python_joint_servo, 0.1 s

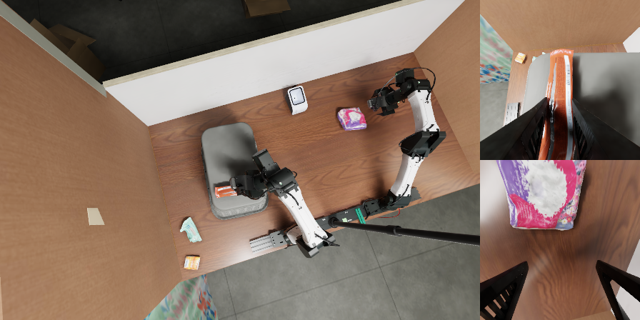R joints -16 142 140 -80 -8 -107, 491 -387 111, 17 7 -98, 99 -2 17, 92. L joints 16 90 104 -86 -40 -62, 265 436 322, 6 68 -73, 99 -11 -2, 34. Camera 183 463 1190, 21 -7 -97, -29 -96 0
right.servo_j([-0.285, 2.481, 2.440, -1.392, -0.134, -1.862])
right.gripper.move(0.092)
left.servo_j([0.277, 1.574, 1.810, -1.508, -0.701, -1.084])
left.gripper.move(0.034)

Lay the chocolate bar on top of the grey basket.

right.servo_j([-0.295, 2.657, 2.575, -1.445, -0.150, -1.972])
right.gripper.move(0.093)
left.servo_j([0.278, 1.566, 1.819, -1.520, -0.729, -1.094])
left.gripper.move(0.029)
